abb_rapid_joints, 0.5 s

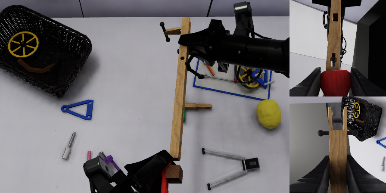R joints 9 104 -84 76 63 -7, 421 -68 311, 33 89 -32, -12 -29 -95, 18. L joints -89 71 -27 -48 -59 -69, 167 -20 331, 65 -75 13, 15 30 94, 36. Camera 28 14 931, 40 0 -92, 1 -100 0
T_ROB_R: MoveAbsJ [9.1,104.3,-84.4,76.4,62.8,-6.9], vmax, fine, tool0;
T_ROB_R: g_MoveTo 17.8;
T_ROB_L: MoveAbsJ [-89.4,70.5,-27.1,-48.2,-58.6,-68.6], vmax, fine, tool0;
T_ROB_L: g_MoveTo 35.6;

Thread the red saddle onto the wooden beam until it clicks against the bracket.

T_ROB_R: g_MoveTo 0.0;
T_ROB_L: MoveAbsJ [-89.0,70.9,-26.7,-47.2,-59.0,-68.5], vmax, fine, tool0;
T_ROB_L: g_MoveTo 0.0;
